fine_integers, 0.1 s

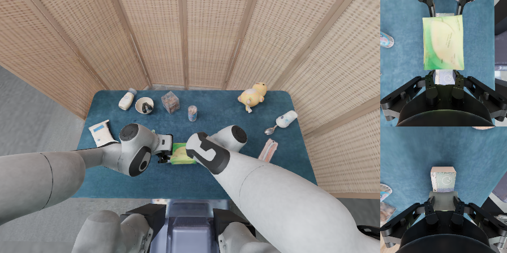R 383 -42 98, -3 39 -92, -100 -7 0, 53. L 376 118 102, 2 -26 -97, -100 -7 0, 48. Camera 213 -18 869, 39 4 -92, 7 -100 -1
38302,-4245,9823,-20793,19365,4258,5297,37626,11793,10167,21578,-20153,2861,4761

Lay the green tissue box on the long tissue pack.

38282,-4206,9824,-20798,19356,4265,5254,37018,11780,9888,21599,-20076,2887,4756
